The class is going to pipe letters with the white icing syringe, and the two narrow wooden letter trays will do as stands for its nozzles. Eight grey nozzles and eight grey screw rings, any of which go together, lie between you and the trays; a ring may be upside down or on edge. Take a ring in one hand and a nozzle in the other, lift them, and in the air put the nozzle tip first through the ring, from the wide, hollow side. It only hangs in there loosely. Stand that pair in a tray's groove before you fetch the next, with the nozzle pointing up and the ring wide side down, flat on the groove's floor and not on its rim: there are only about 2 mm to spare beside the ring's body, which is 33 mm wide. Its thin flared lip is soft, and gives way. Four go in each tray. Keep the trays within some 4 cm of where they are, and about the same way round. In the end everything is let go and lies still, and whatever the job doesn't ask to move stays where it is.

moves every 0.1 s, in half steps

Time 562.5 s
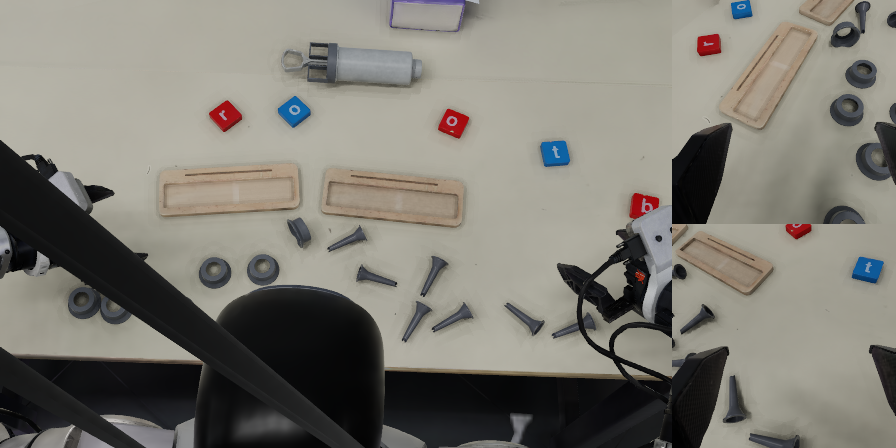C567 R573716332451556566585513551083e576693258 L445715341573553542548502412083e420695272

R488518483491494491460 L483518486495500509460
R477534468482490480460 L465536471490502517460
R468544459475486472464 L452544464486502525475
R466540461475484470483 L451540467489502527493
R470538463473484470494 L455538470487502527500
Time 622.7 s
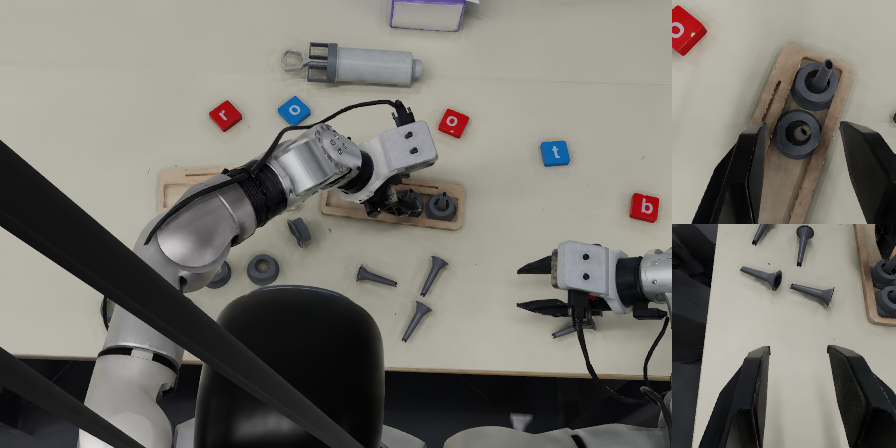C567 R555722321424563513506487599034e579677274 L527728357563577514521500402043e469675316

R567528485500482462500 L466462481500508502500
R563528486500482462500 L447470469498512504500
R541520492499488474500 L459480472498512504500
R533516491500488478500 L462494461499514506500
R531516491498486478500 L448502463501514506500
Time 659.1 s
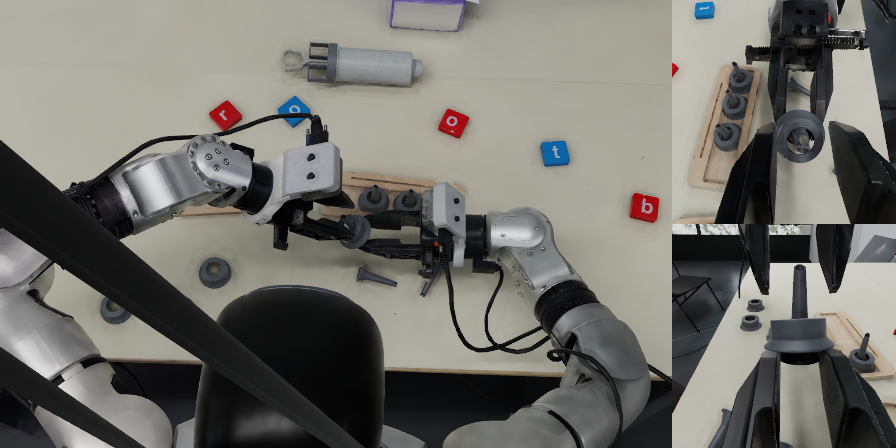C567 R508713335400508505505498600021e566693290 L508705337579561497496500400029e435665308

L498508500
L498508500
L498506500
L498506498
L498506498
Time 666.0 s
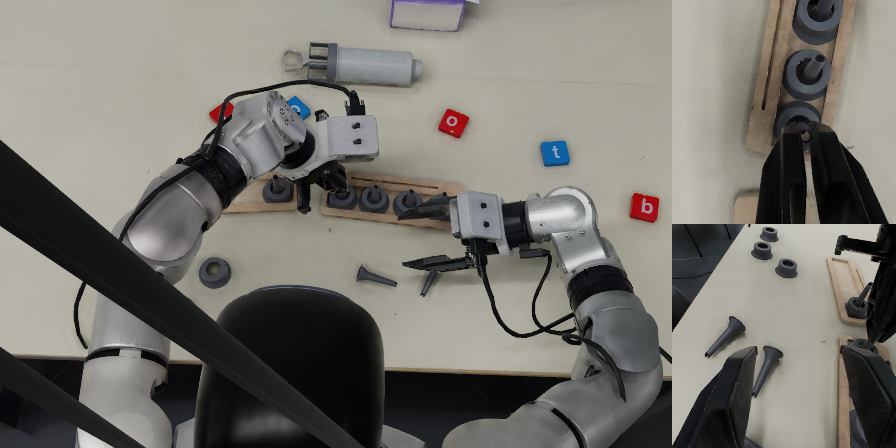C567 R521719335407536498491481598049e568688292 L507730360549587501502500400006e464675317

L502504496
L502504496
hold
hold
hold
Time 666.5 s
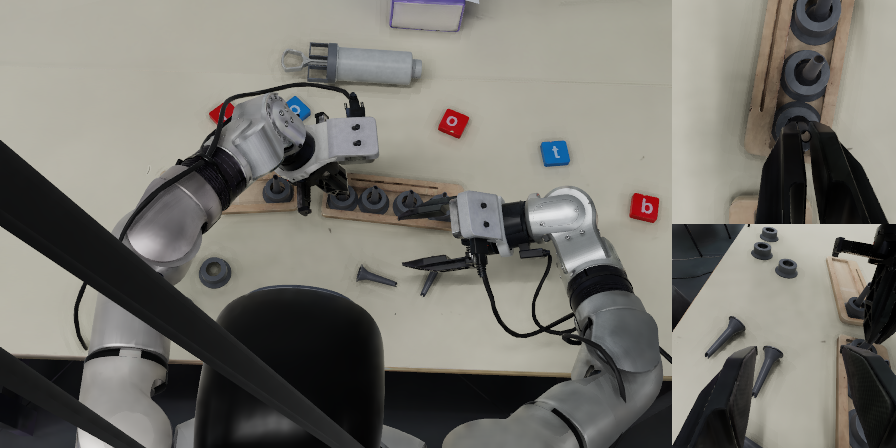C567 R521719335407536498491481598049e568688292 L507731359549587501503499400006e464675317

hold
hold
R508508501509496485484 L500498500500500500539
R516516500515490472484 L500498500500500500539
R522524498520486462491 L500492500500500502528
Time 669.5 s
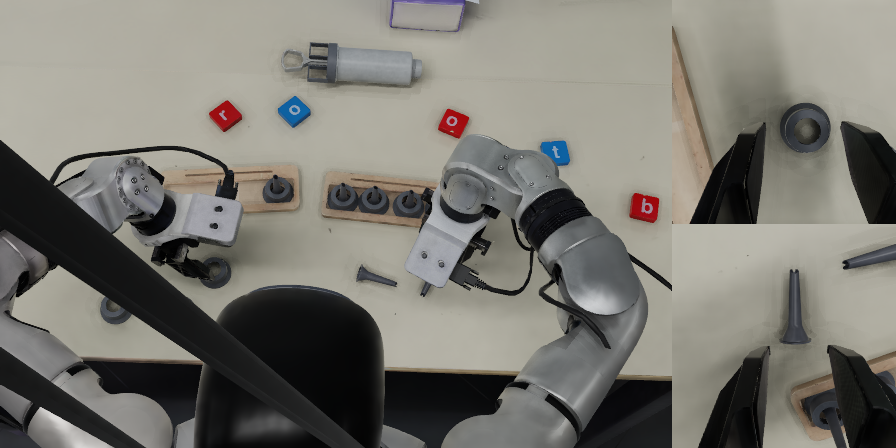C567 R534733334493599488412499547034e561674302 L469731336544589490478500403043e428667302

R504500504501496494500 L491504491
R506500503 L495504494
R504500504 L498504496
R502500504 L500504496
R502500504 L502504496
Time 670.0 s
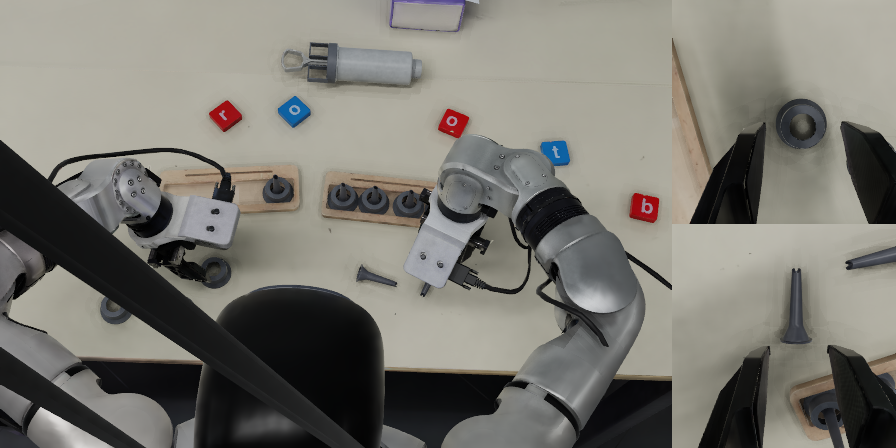C567 R535733334495599488411501546034e560674303 L469731336544589489477500403043e427667301

L500504496
hold
hold
hold
hold
R500512500 L502510500
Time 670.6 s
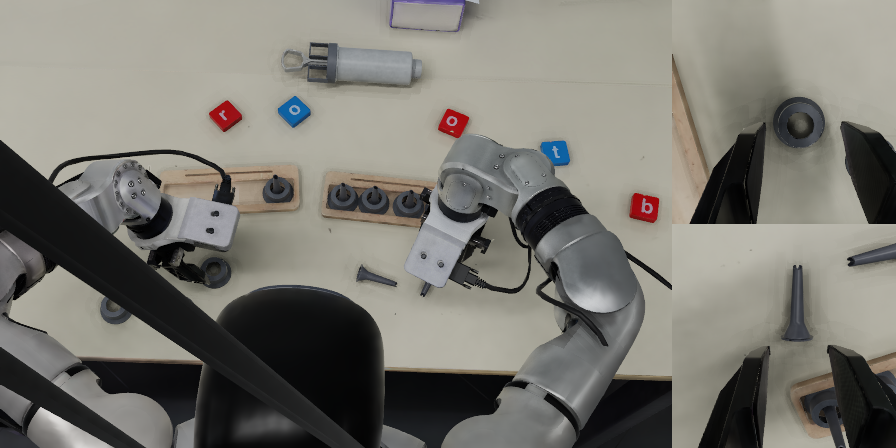C567 R535733335496599489411501546034e560674303 L468732335543590489476499403043e428667301

R500520500 L502520500
R502526500 L500522502
R504524500 L496520504
R502522500498502500500 L496518504
R502522498 L496518502
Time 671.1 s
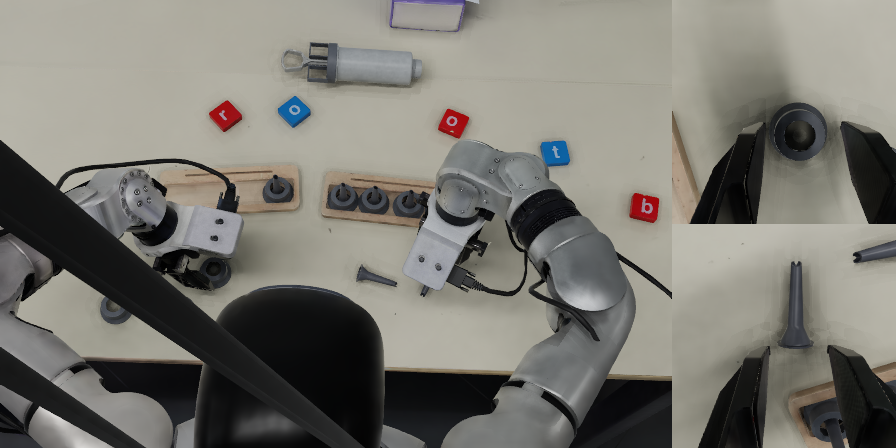C567 R535737335495599489411501546034e559676304 L469736335543589488475499403043e428670302

R504522498 L496516502
R504522498 L496516502
R502516498 L496512502
R504510496 L496506502
R502506496 L496504502
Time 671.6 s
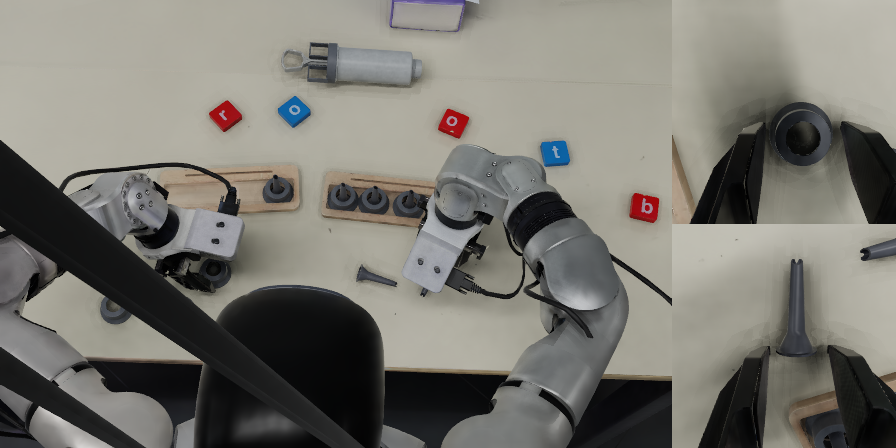C567 R535739336495599489411501546034e558678304 L469738335543589488475499403043e429671303

R502504496 L496502500
R502504496 L496502500
R501504494 L496502500
R502504496
hold
hold
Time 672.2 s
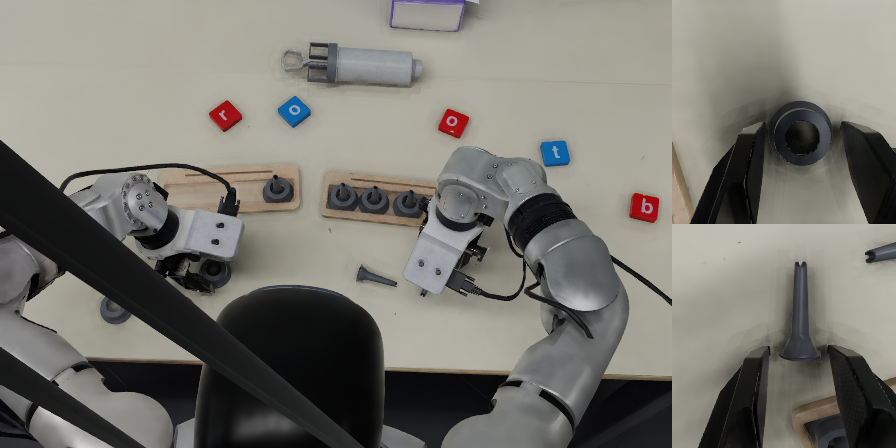C567 R535740335495599488412501547034e558678304 L469739335543589488476499403043e429671303

hold
hold
R500500500500502500476 L500500500500500500477
R500500500500502500476 L500500500500500500477
R500500500500502500487 L500500500500500500487
R500500500500500500490 L500500500500500500490
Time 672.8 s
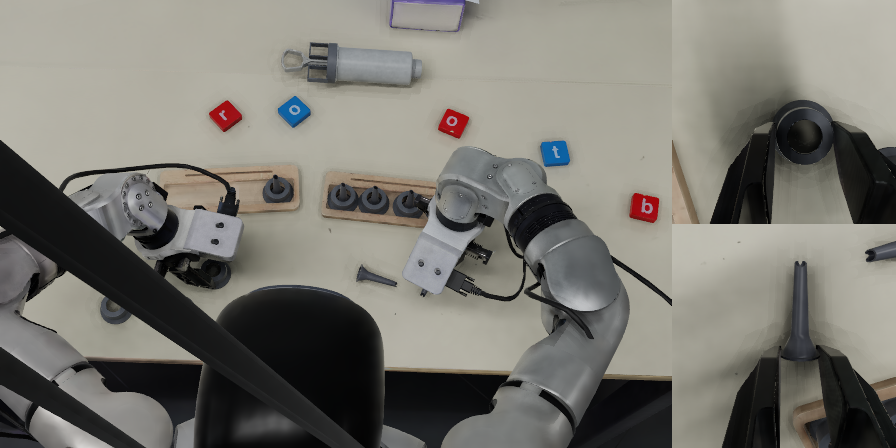C567 R535740335496599488412502547021e558678304 L469739335543589488476499403032e429671303

R500500500500500500490 L500500500500500500490
R500500500500500500490 L500500500500500500490
R492472499498502504490 L500484500
R482446496497502508490 L502468500
R455440494492508521490 L508458495
R431452493489512533490 L517456490500500496490
R423464491486516540490 L523452490501498490490
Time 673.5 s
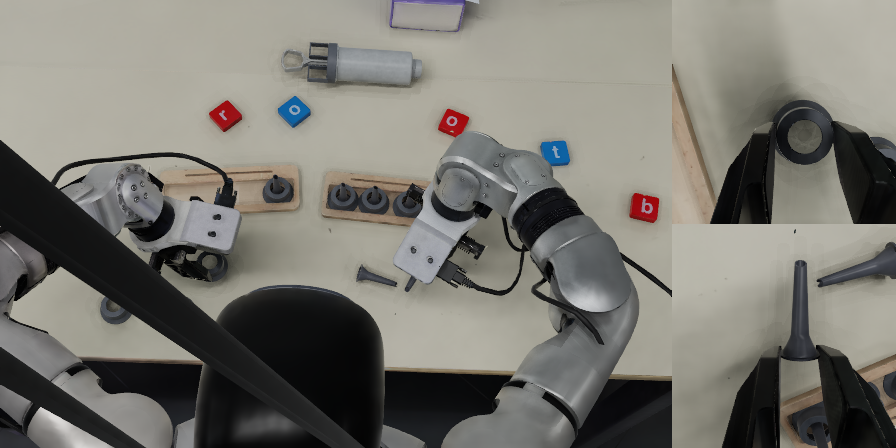C567 R528732333483597483415494553021e560676303 L469732335543590490476501403032e427667301

R421468492484516542490 L525452490502496484490
R423472491484516544490 L529450487504494482490
R425472493484518544490 L533448487506494481490
R429470495484520544490 L535448487506494481490
R431470495484518542490 L535448485506496481490
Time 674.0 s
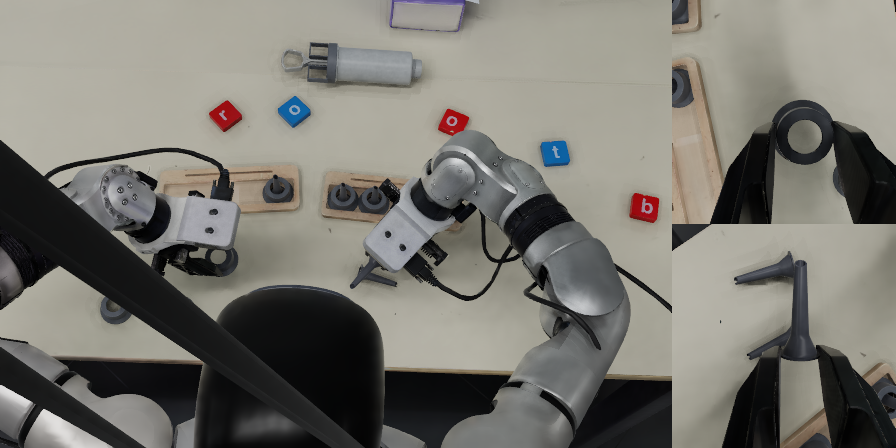C567 R513727331452584475427478565021e559679303 L473721333553585496481508402032e424663295

R435470496484518542490 L535448485506496481490
R437472496484518542490 L537448484506496481490
R441472496480518540490 L535448485504494482490
R443472495478518538490 L535450485504494482490
R448472499475518537490 L533450485504494482490
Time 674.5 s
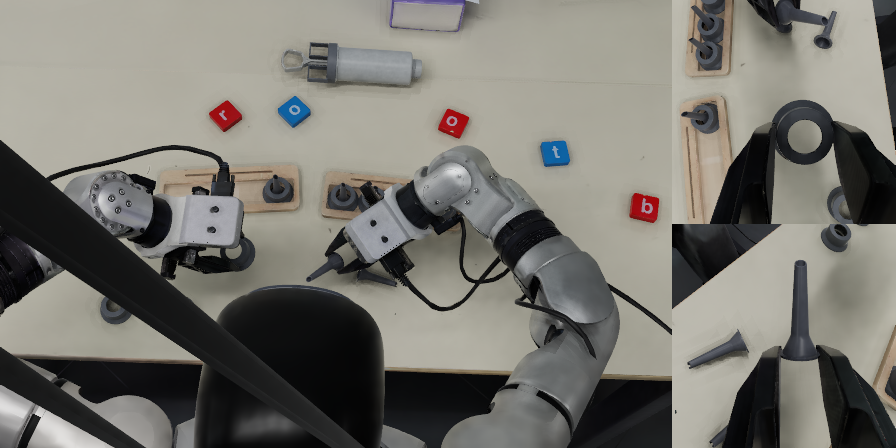C567 R501723329428563472444472578021e558684302 L479710331563577504487515402032e422660290

R456474500475518535490 L533452485504496483490
R470478503482512526490 L523466488503498488490
R474480503484512524490 L523472488503498488490
R474482501482512524490 L521474490503496488490
R476484500484510524490 L519476492503496488490
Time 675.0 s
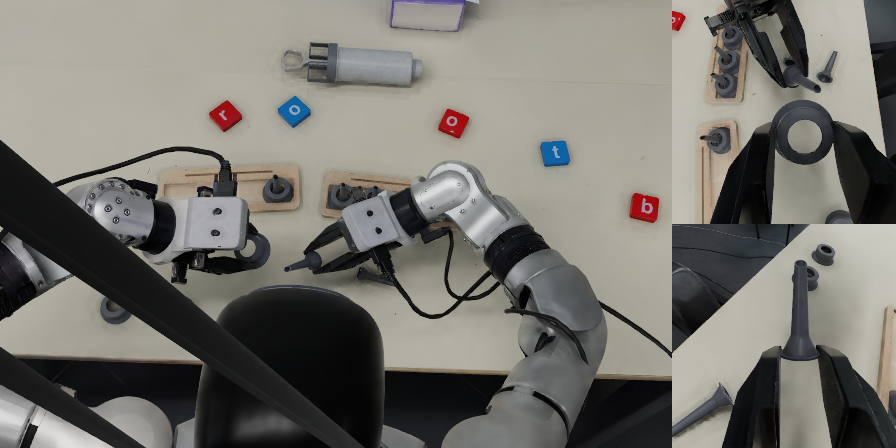C567 R495720329415545471458476588021e556689301 L483703328570571509492520402032e421658287

R480484502484510524490 L517480492501498490490
R484484504486510521490 L518482494501498490490
R484484502486510521490 L520482494503498490490
R486484501490508517490 L516486494503498490490
R486486501488510519490 L516494496503498490490
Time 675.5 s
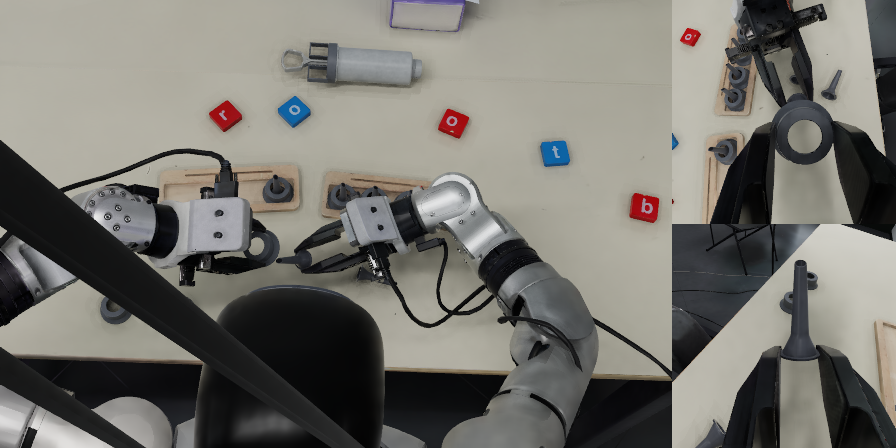C567 R493719329409531473467481592021e555692300 L485701328573567512495523403032e420658285

R486486501484510524490 L516502498503498488490
R488486501484510524490 L516508498501498488490
R492488503492506517490 L512506497499500492490
R496488502497504508490 L508504495
R496492500 L504502496
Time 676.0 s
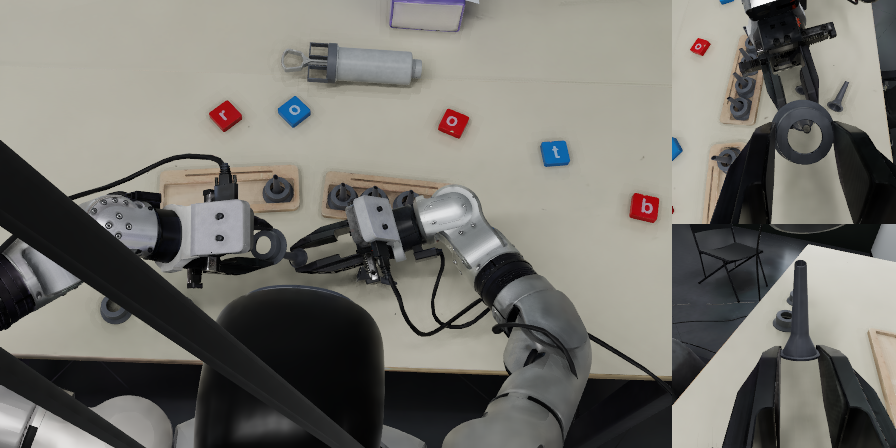C567 R492718329404518477475487596021e554696298 L487701328577562515499525403032e420659285

R496492498 L504502496
R494494499 L504502496
R496494498 L504504496
R498494500 L504502496
R498496500
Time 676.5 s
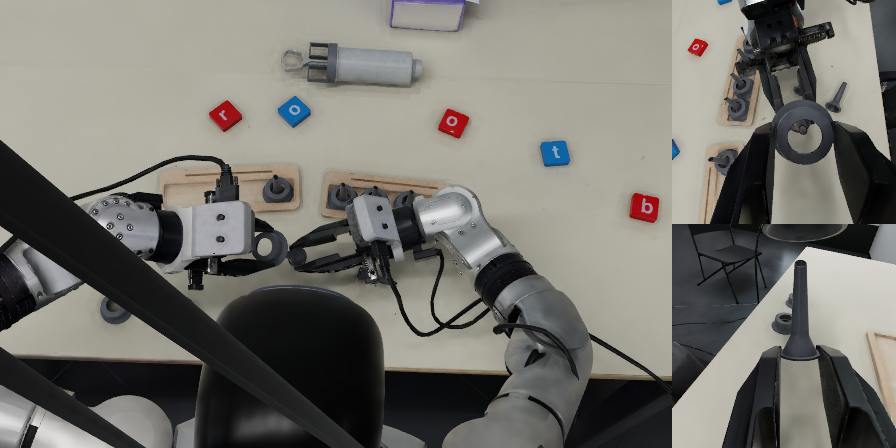C567 R491717329404517478475487596021e555696298 L487701328577562515499525403032e420659286

hold
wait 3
R498492498
R498484498
R489466493
R479452490
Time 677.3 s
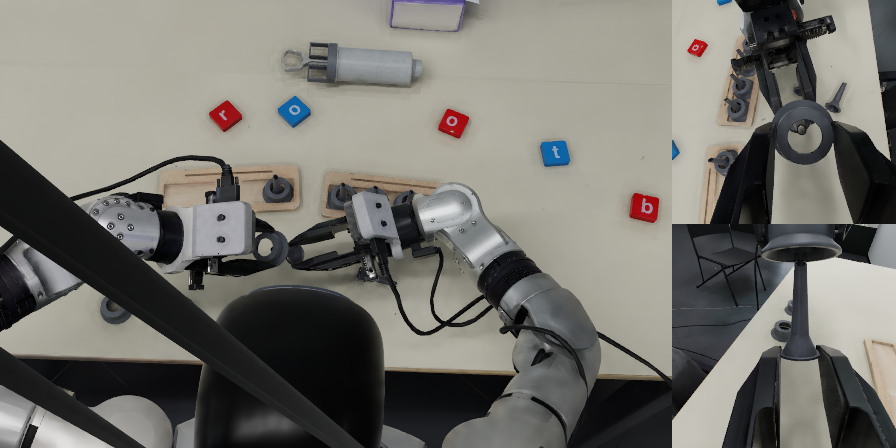C567 R491714329404517478476487596021e556694298 L487701328577562514498525403032e420659286

R472446485
R470448483
R481466488
R491484493
hold
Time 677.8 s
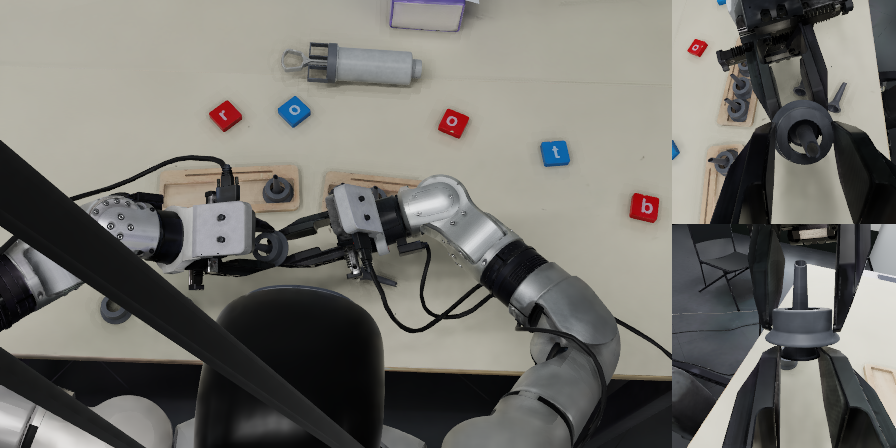C567 R486705326404516477475487596021e559690299 L487701328577562514498525403032e420659286

hold
L500500500500500500514
L500500500500500500509
hold
hold
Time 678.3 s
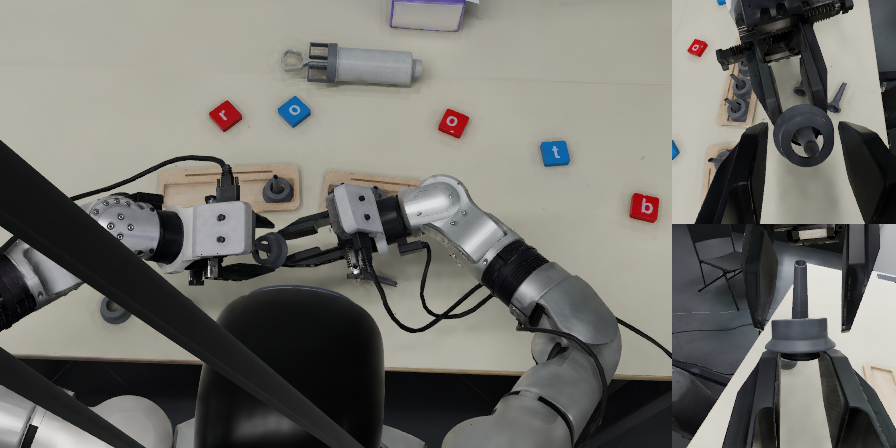C567 R486705326404517477475487596021e560689299 L487701328577562514498525403040e420659286

hold
hold
L489486495
L481472490
L485476491
L493490495
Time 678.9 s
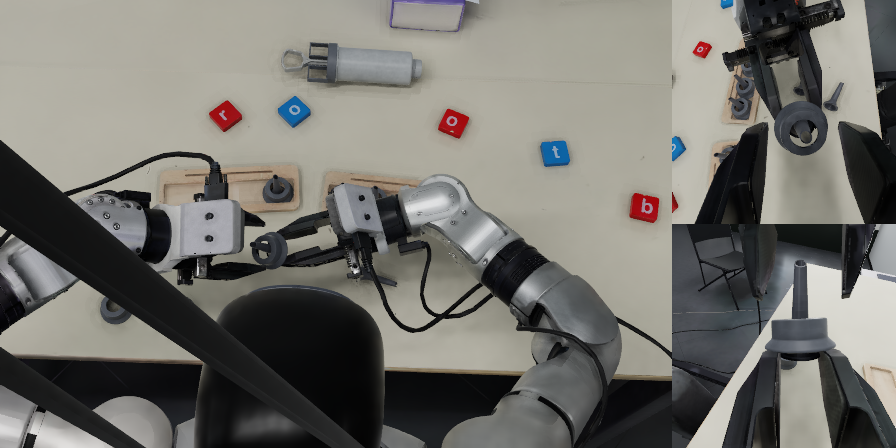C567 R486705326404517478475487596021e560689299 L485698327577562515498525403040e419658282

hold
hold
hold
hold
L498500500500498500460
L500500500500498500460
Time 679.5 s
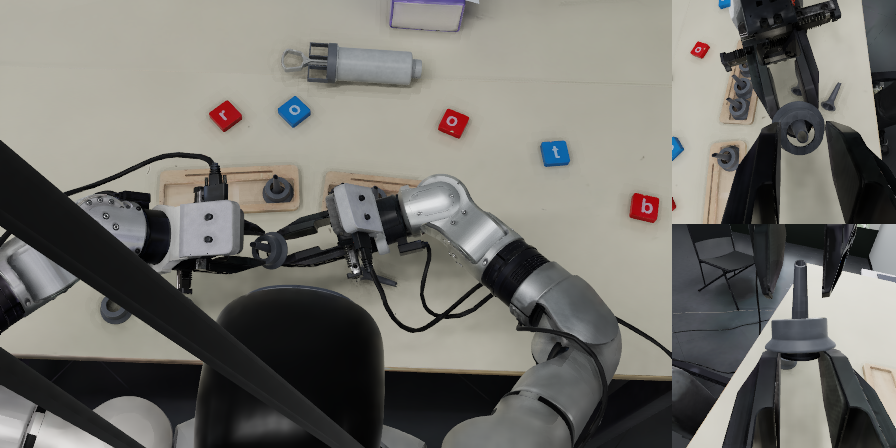C567 R486705326404517477475487596021e560689299 L485697327577562515499525403016e419658282

L500500500500500500476
L500500500500500500495
L500500500500500500495
L500500500500500500495
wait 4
R500500502500500500530
R500500502500500500530
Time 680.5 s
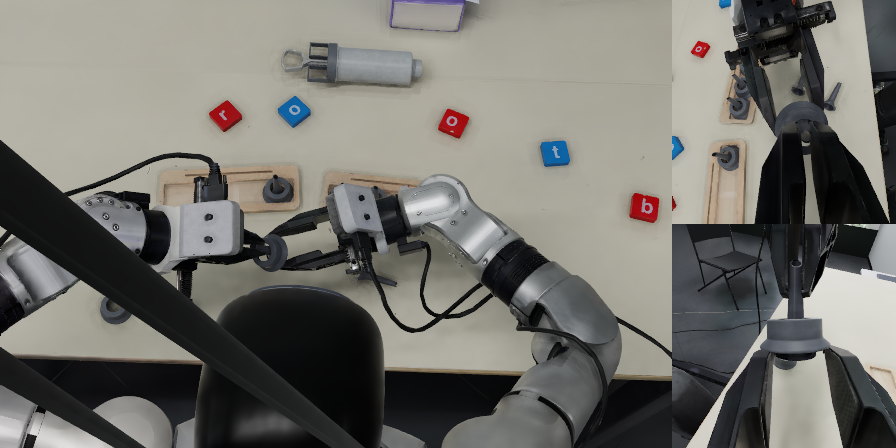C567 R486705326404517478475487596029e560689299 L485698326577562514498525403006e419658282

R500502500500500500521
hold
hold
hold
hold
R526500503 L498510516498500504495
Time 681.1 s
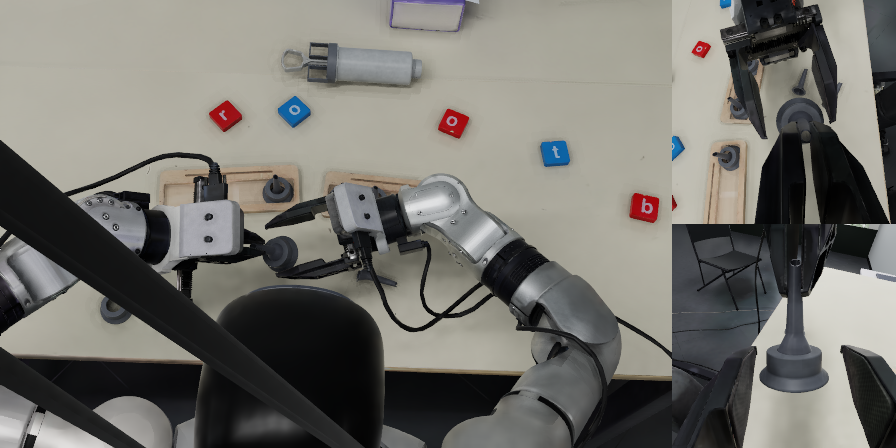C567 R487705327404517478475486596050e560689299 L485698327577562515499525403006e420658283

R553498509 L493520533495498509495
R553506513499504490500 L485534554492496517495
R539514512498510480500 L476542567490494523495
R527522507495510474500 L477542571490494523495
R520528502495510472500 L473542575490492525495
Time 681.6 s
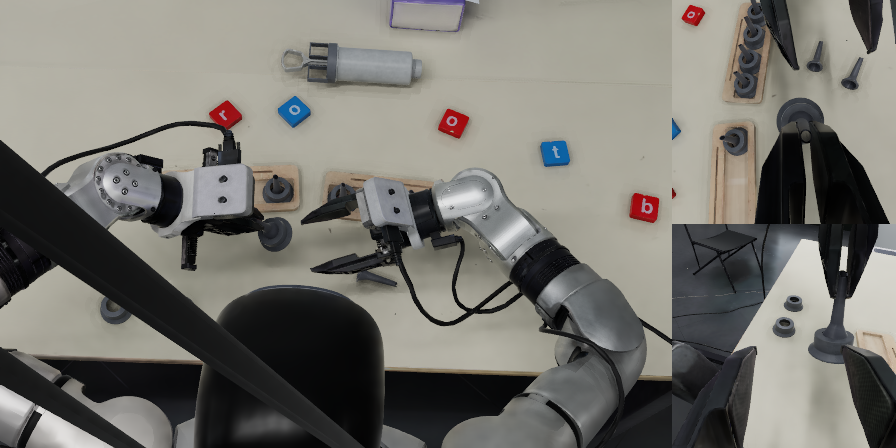C567 R496708329406527482479490597050e564686296 L484705338570571510497516401006e424660294

R516532502497510472500 L473542575490492525495
R517532504497510472500 L472542579490492525495
R510522503498506482500 L475526555496494517495
R512524503498508480500 L475526557496494517495
R514524503498508478500 L477530554494496519495
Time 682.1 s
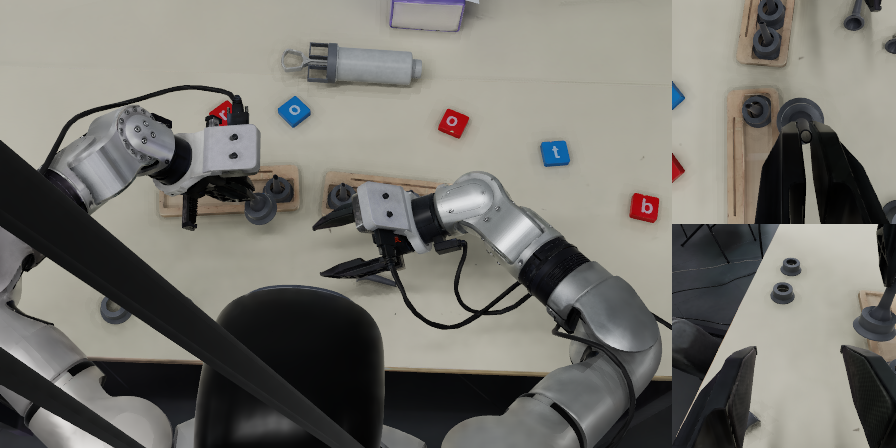C567 R498713330410542487484495599050e566683296 L481713350559581505499508400006e431663304

R516524502498510476500 L480532560494496521495
R512522503498508480500 L475524553496494517495
R510520503498508482500 L478522542498494516495
R510518503498506484500 L481522532497496514495
R510514503498506484500 L484520524497496514495
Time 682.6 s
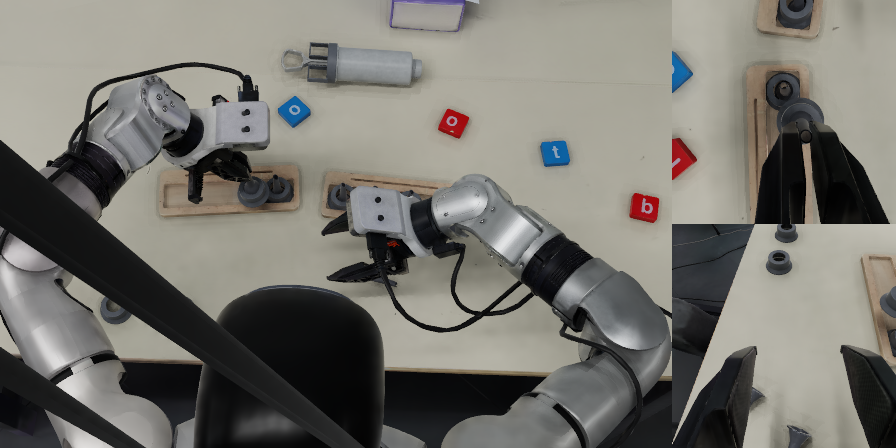C567 R500717330416554491488498599050e567680296 L479720359550587502500502400006e441667311

R510512503499506486500 L486516521497496512495
R510512503499504488500 L488512517499498510495
R508510503499504490500 L488510517499498510495
R509510505499504490500 L487510515499498510495
R508508503501504490500 L489510515499500510495
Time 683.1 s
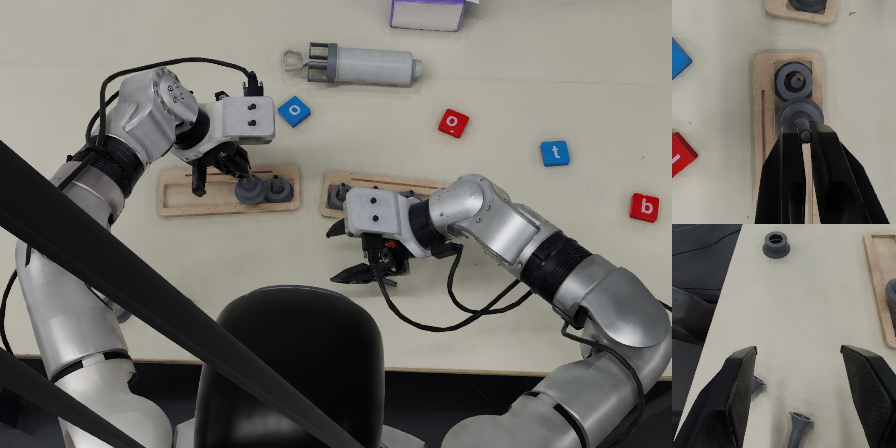C567 R501719330420559492491500600050e567678296 L478723362545589500502499400006e446669314

R508508503501504492500 L487508513499500508495
R506506501 L489504511501500506495
R504504504 L489500507
R504502504 L490498505
R504502504 L492498503
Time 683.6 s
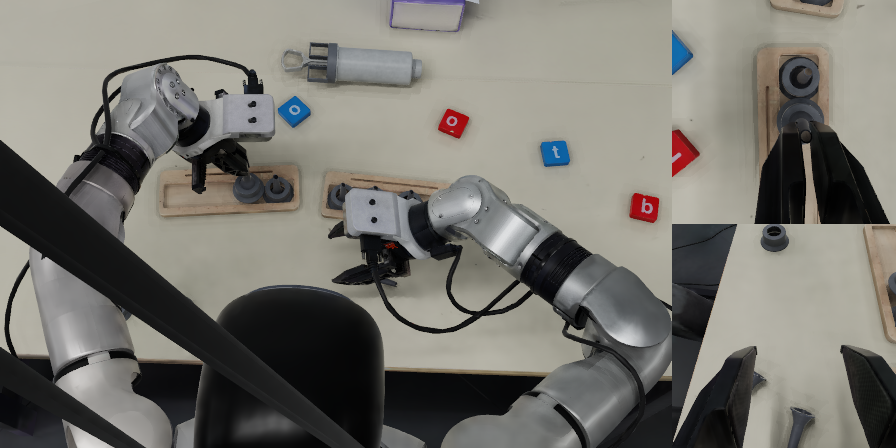C567 R502720330421561493492500600050e567678296 L478724363544590500502498400006e448671315

R504500504 L492498503
R504500504 L494498503
L496498502
L498496502
L498496502
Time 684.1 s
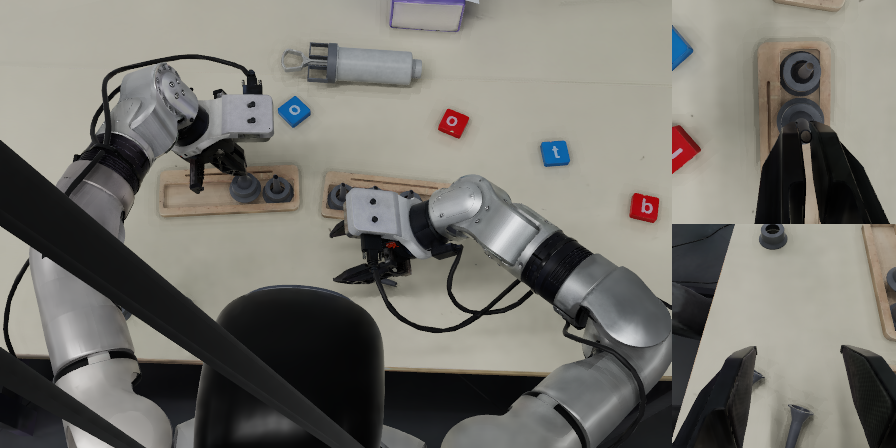C567 R502720330422562494492500600050e567678296 L477724363542591500502499400006e448671315

hold
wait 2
L500512502
L500524502
L498530502
L498528502
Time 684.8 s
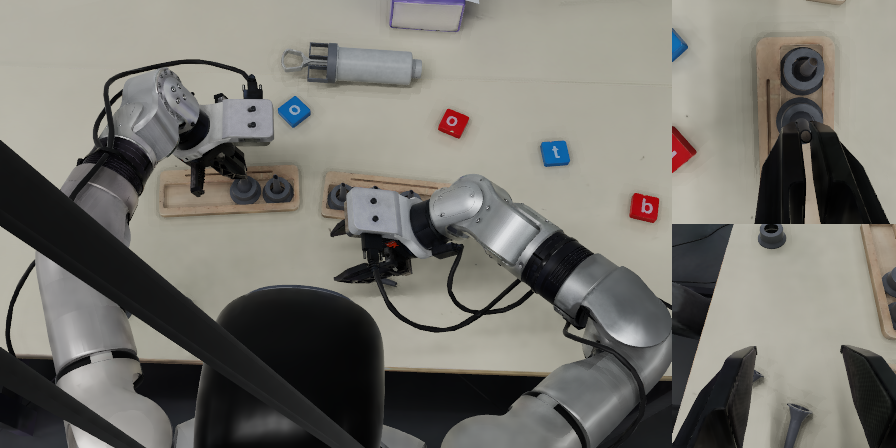C567 R502720331422562494492500600050e567678296 L477727363542591500502499400006e449672315

L500518502
L500512496
L501508488
L502510480
L502508484
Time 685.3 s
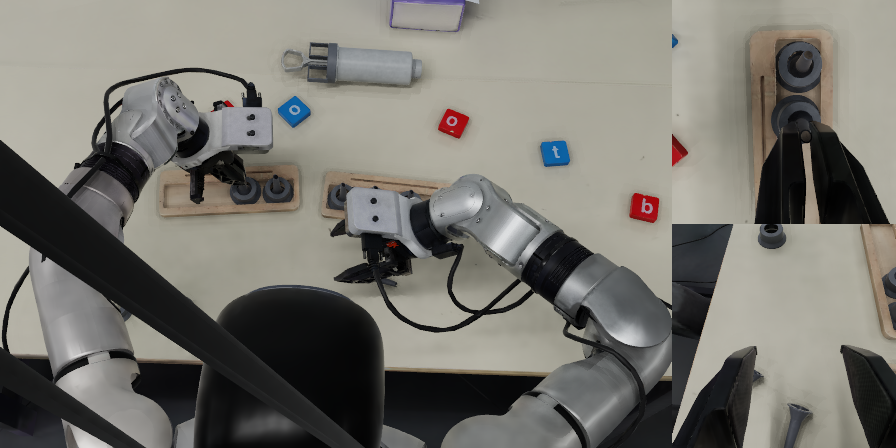C567 R502720331422562494492500600050e567678296 L476729362542591500501500400006e447673314

L503510492
L504512498
L502510500
L502508498
L502504498
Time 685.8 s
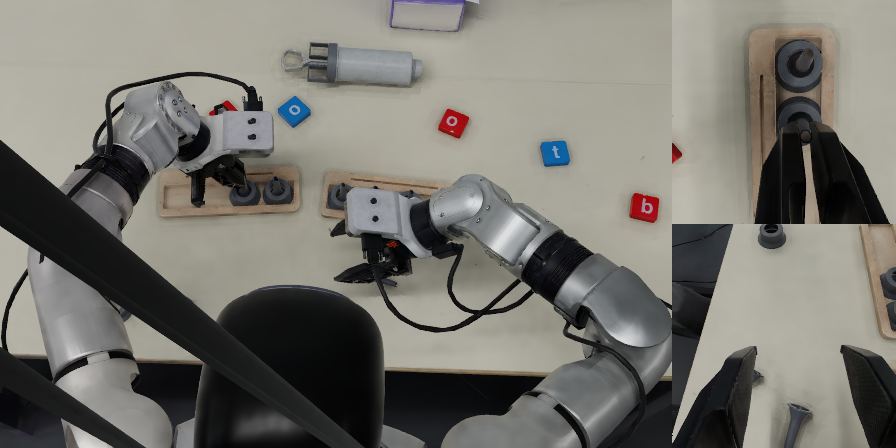C567 R502720331422562494492500600050e567678296 L476730361542591500501500400006e447673314

L502504498
L502506498
L502506498
L502504498
hold
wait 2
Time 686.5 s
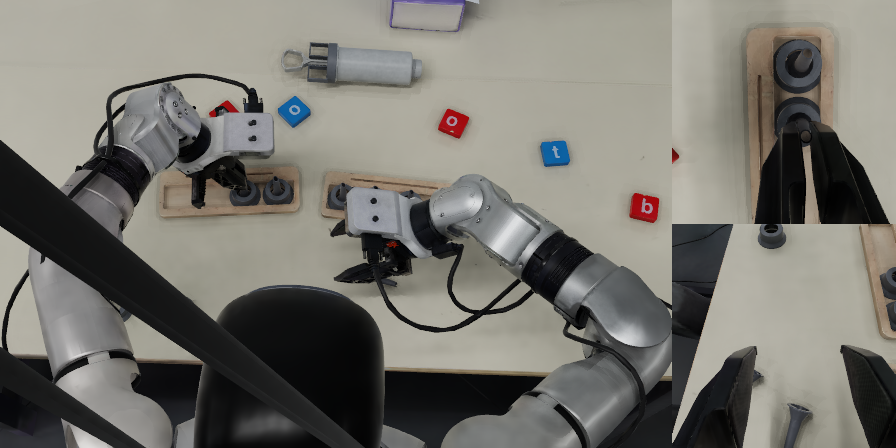C567 R502720331422562494492500600050e567678296 L476731361542591500501499400006e447673314

hold
R506512501499506486483 L500494500500500500538
R515526505497512470483 L500490500500500500538
R518534502494516460490 L491474495500500500528
R520538498492518457500 L483458492502500500509
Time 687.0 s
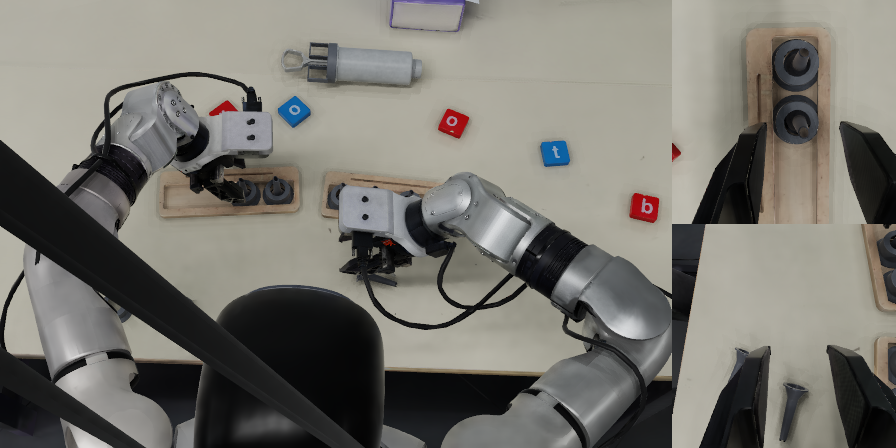C567 R504723332433574499500501600033e566675298 L475728361542591500501500400043e445672313

R516534496492516461500 L467464471500506498500
R514530495493514465500 L457478452498512498500
R512524495493512471500 L459488452498514498500
R510520495495512472500 L466498443500518498500
R510518497495512472500 L464504439502518498500
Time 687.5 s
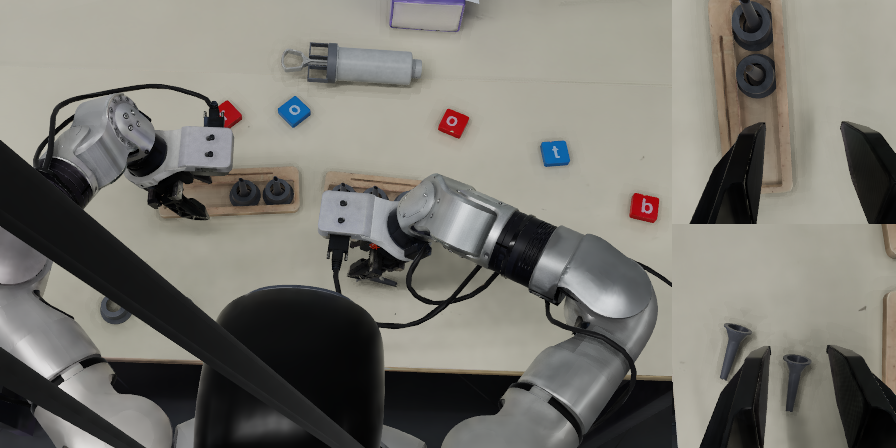C567 R507728333453588502510503599033e562672302 L465724351543590497496499400043e434666307

R510518497495510472500 L459510432500518498500
R510514497496508482500 L479508452500516500500
R510512499496510480500 L487510449500514500500
R508510499496510478500 L482516439502514500500
R508510499495510474500 L477518432500514498500
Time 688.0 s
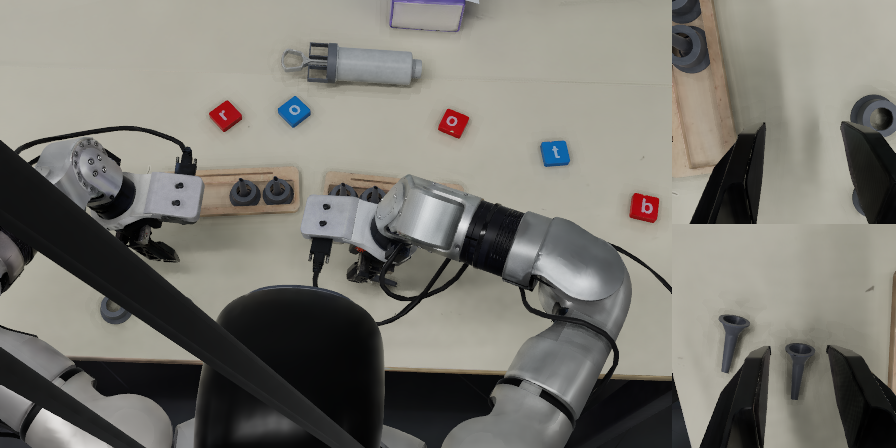C567 R507731332469595502516503599033e556671306 L459726339543590493487499401043e426664298

R512510501498510480500 L491514449500514498500
R510508501498508482500 L500512456500512498500
R508506499499508486500 L502514460500510500500
R502504500499506486500 L500516460500508500500
R504504500499506488500 L501514468500508500500
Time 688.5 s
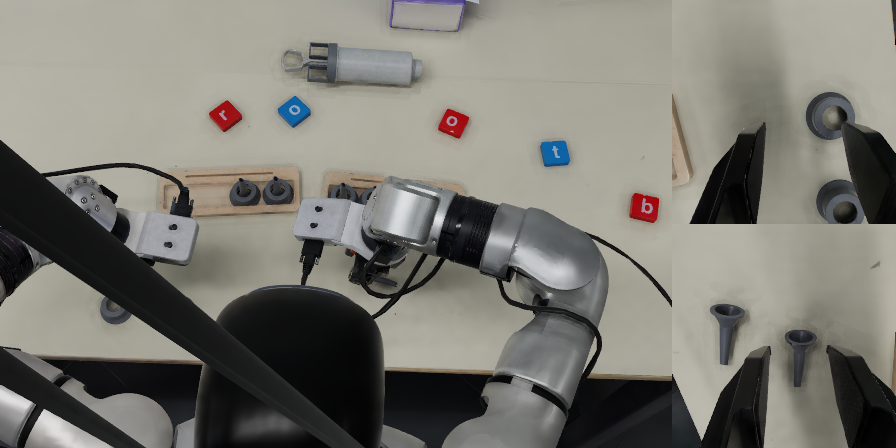C567 R509732332480598502522503598033e552671308 L458729330543590490480499402043e422664293

R500500502499504492500 L501512472
R502500502499504494500 L502510478
R500500502499502494500 L500508478500504500500
R498500502499502494500 L498508480
R498500502499502494500 L498508480500504500500
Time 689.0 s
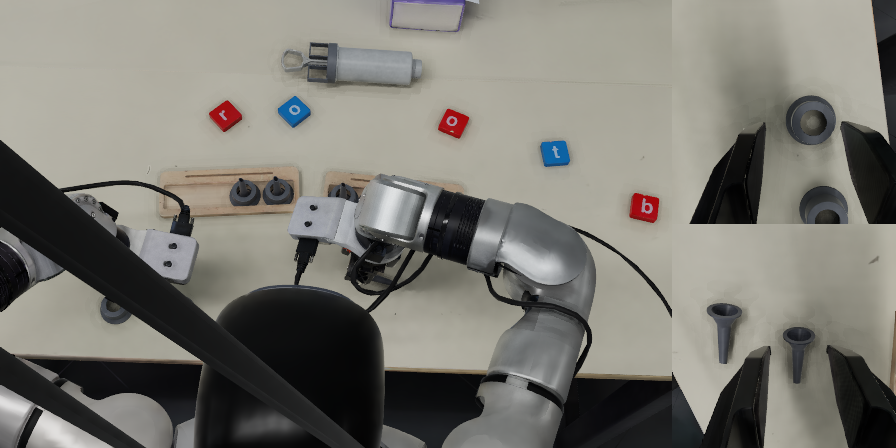C567 R509732332485599502524502597033e549670309 L458731326543590490478500402043e421663291

R500502502499502494500 L500508480
R502500502 L499506486
R502500500 L499504492
L497504494
L497504494
